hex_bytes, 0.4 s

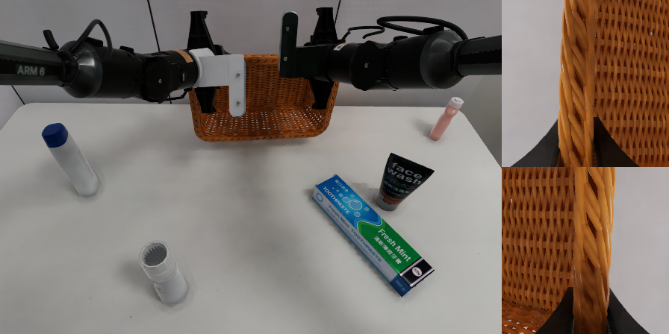R 102 312 541, -30 44 84, -3 -89 45, 10. L -45 310 530, 43 37 83, 5 90 -42, 10. Camera 531, 1 76 65, 100 -1 0

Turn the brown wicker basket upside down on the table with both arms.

7C26BA877507824750FFF7FE94687EA8E7E0981FFF
